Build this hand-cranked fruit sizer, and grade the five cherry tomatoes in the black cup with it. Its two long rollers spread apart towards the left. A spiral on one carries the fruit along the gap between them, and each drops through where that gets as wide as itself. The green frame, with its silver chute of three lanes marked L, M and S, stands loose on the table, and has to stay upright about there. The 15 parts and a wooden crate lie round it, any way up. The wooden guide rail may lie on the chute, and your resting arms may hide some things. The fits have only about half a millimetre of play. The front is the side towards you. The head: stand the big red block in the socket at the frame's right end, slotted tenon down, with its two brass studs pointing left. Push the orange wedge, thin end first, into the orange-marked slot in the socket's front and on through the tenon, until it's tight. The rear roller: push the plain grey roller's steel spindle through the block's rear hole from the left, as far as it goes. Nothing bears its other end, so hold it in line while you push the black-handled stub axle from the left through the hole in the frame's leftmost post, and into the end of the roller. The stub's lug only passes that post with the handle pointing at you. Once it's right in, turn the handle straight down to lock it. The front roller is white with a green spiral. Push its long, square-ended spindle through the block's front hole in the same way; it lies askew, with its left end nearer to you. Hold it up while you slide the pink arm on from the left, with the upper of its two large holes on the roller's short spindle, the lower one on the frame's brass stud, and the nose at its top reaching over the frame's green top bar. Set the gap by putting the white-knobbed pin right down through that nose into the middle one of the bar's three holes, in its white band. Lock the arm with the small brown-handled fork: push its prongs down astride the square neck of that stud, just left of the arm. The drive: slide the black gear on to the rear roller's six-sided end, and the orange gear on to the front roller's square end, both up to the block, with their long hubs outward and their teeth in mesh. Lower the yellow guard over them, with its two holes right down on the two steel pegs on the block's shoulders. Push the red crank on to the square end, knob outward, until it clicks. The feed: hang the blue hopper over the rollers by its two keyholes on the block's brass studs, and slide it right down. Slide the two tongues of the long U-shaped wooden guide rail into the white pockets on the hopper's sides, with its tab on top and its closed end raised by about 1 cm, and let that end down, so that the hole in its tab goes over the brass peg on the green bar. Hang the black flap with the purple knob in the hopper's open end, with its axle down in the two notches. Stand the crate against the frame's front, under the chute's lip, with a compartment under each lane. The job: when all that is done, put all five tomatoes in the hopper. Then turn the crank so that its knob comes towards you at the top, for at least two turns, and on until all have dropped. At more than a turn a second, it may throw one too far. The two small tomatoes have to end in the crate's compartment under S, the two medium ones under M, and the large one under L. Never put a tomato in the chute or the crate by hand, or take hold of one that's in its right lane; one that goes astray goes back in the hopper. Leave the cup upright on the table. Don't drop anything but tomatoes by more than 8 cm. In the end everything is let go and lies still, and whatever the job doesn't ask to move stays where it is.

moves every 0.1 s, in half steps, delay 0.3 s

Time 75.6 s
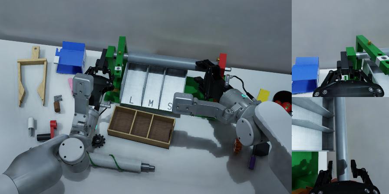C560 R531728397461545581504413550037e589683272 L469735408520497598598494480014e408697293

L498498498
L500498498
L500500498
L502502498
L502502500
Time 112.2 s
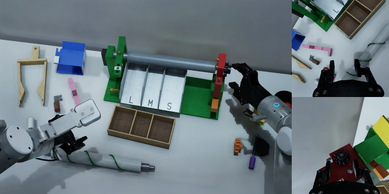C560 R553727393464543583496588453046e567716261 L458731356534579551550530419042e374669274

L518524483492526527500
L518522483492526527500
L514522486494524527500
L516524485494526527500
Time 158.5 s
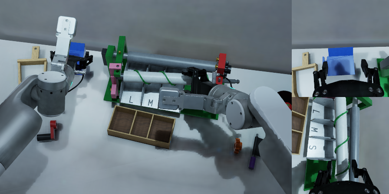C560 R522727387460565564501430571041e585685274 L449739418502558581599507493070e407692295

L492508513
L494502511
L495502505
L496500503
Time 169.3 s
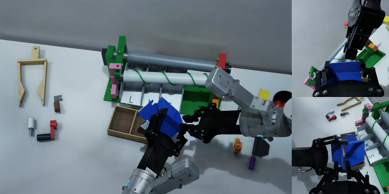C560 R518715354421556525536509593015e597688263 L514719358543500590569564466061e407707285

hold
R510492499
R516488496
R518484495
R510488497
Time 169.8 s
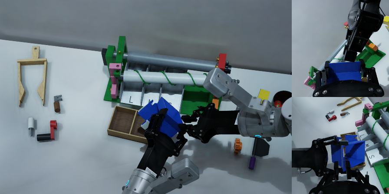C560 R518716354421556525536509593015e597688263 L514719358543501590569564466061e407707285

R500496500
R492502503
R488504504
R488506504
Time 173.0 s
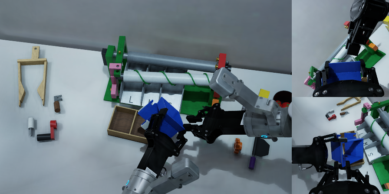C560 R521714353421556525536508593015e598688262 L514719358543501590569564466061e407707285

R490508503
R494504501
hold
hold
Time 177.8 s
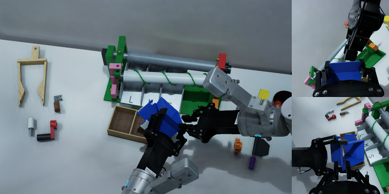C560 R518716354422557525536508593015e596688263 L514719358543501590569564467061e407707285

R485512506
R484512504
R490508501
R490508501
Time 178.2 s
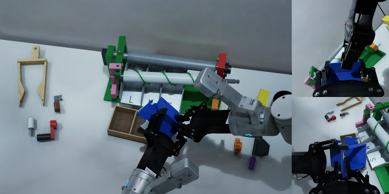C560 R514718356422557525536508593015e594689265 L514719358543501590569564467061e407707285

R488508504
R488510504
R492508503
R496504501500500500486
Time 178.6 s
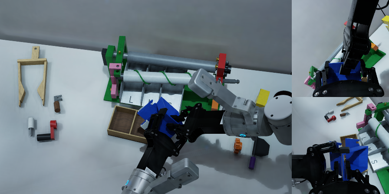C560 R511720356422557525536508593015e592690266 L514719358543501590569564467061e407707285

R498502500500500500486
R500502500500500500493
hold
hold
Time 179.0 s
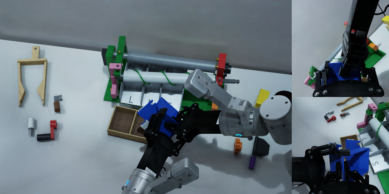C560 R510721357422557525536508593005e591691266 L514719358543501590569564466061e407707285

hold
L500500500500500500514
L500500500500500500509
L492500485500500500508
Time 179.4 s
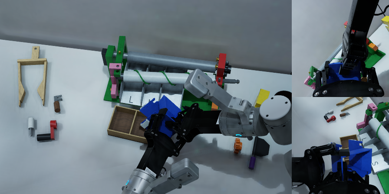C560 R510721357422557525536508593003e591691266 L514719358543501590569564466061e407707285

L486500472
L488502472
L490504475
L493502477
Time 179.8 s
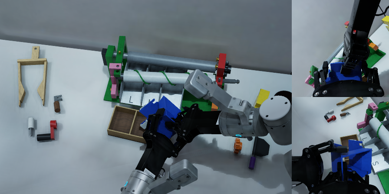C560 R510721357422557525536508593003e591691266 L513719357543500590570564467069e406707285

L493502479
L495502482
L493502483
L493504483
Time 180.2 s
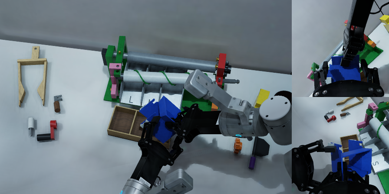C560 R510721357422557525536508593003e591691266 L510719352543500590570564467069e403707283

L493504483
L496502486
L499502492
L501502496
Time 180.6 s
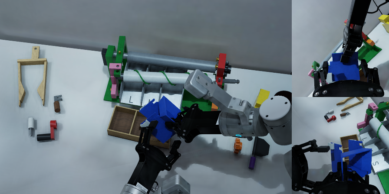C560 R510721357422557525536508593003e591691266 L509719350543500590570564467069e402707282

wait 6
R503476508506500487499
R506454513514500474499
R505438518518500469499
R507444517517500467498
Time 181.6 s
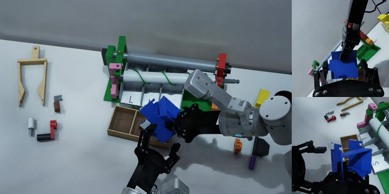C560 R510721357423558526536507593003e591690267 L509719348543501590569564466069e401708281

R508458529517498467498
R510470537518498469498
R517486546516500469498
R520492552515500467498
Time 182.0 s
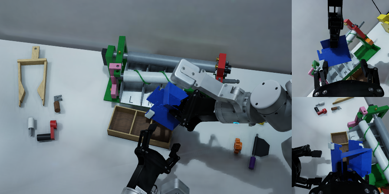C560 R513711362439572534535486592003e591680272 L509719348543501590569564466069e401708281

R518496556515500467498
R518496556516498469498
R520498554516498469498
R520500556515500467498
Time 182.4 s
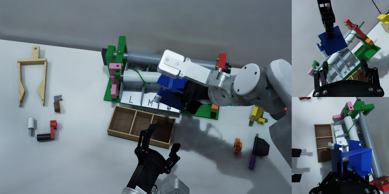C560 R516709371455579542531470590003e587673276 L509719348543501590569564466069e401708281

R518498554515500467499
R517498548514500472498
R513498532510500482498
R514502524506500487499
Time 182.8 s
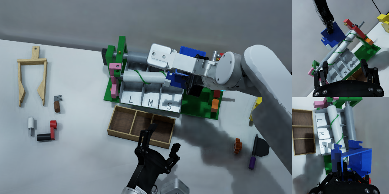C560 R521709382473582551522454586003e580666281 L509719348543501590569564466069e401708281

R516504524506500485499
R515504522506500487498
R508502513505500491498
R511506504
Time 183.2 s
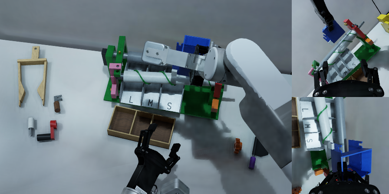C560 R525709389485581556515446583003e575663284 L509719348543501590569564466069e401708281

R510508501
R514510500
R514512498
R514512498502500498498
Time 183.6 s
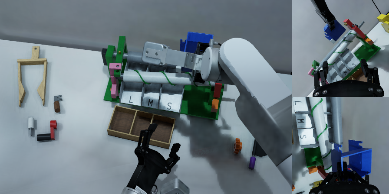C560 R526710391488581558513443581003e574663284 L509719348543501590569564466069e401708281

R510510499
R504508499
R502506500
R502504500
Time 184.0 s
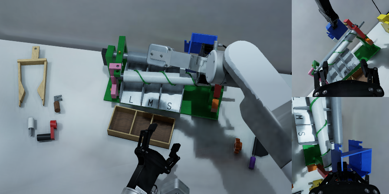C560 R529711391489580559512442581003e576664284 L509719348543501590569564466069e401708281

R502504500
hold
hold
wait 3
R502500500494498501498
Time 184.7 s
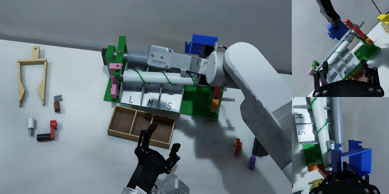C560 R529712391489580559512442581003e576664283 L509719348543501590569564466069e401708281

R504502499490498503498
R502496502
R502494502
R502494500
R502492500
R504494497
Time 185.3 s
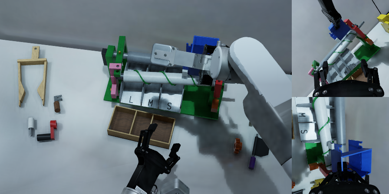C560 R530713391487582555512446583003e575663284 L509719348543501590569564466069e401708281

R504494497502502500498
R504496497
R502500498
R504500499
R504502499
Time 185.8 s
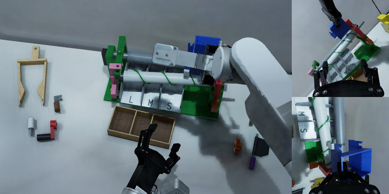C560 R531712390488582556513446583003e576663283 L509719348543501590569564466069e401708281

R502500502
R503500504
R500498502
R500496500
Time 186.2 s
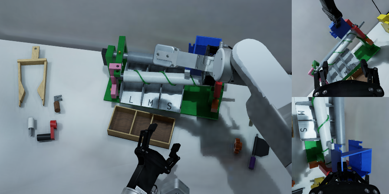C560 R531712390488582556512445583003e576663283 L509719348543501590569564466069e401708281

hold
R500498498
R500496498
R500496500
hold
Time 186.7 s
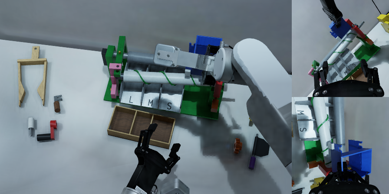C560 R532712390488582556512445583003e576663283 L509719348543501590569564466069e401708281

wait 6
R500504500
R498506498
R500510498
R500514498
R502516500
R502518500
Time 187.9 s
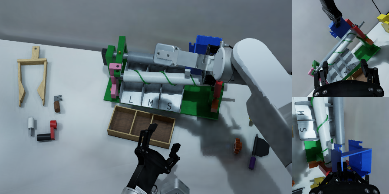C560 R532712390488582556513445583003e576663283 L509719348543501590569564466069e401708281

R502512498
R502508498
R502504500
R502504500
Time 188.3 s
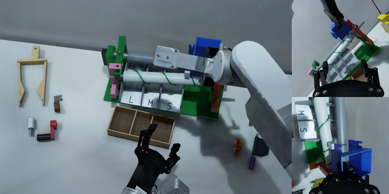C560 R532714390488582556513445583003e577664283 L509719348543501590569564466069e401708281

R502504500
R502504500
R502504500
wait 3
R500502500498500500514 L474508516495494497460
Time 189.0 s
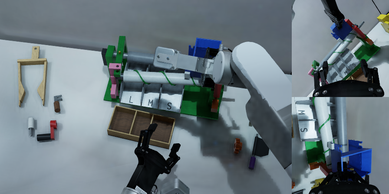C560 R532714390488582556513445583003e577665283 L509719348543501590569564466069e401707281

R500500500500500500509 L450516532493490491460
R498500498500500500506 L435518540490486489460
R496498499 L454516529493490495478
R499490494 L454512529495490493490
R500482488 L444518535490488489500
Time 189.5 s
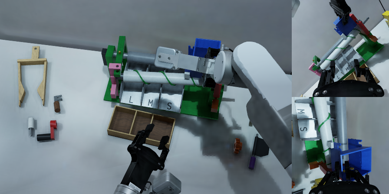C560 R532715390488582556513445583012e577665283 L501722353538503592574559467028e398707279

R502474486 L433522540488486490500
R501480490 L456512529493490495500
R500478488 L456512529495490495500
R502472484 L444518535493488491500
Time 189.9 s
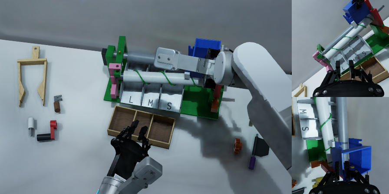C560 R532713389488582555513446583011e578664282 L493725358533506594579553469018e395706277

R503466481 L431522541490486489500
R502474488 L453514527493490493500e487504484
R499488496 L456512529493490493500e490504485
R498496498 L446520534491488491500
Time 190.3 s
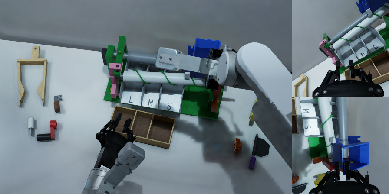C560 R533709386488582555513446583011e581662281 L483728364526509596584547473018e392705275

R498496498 L433520540490486489500
R498496500 L453512527493490493500
L453512527493490495500
L444516535493488491500
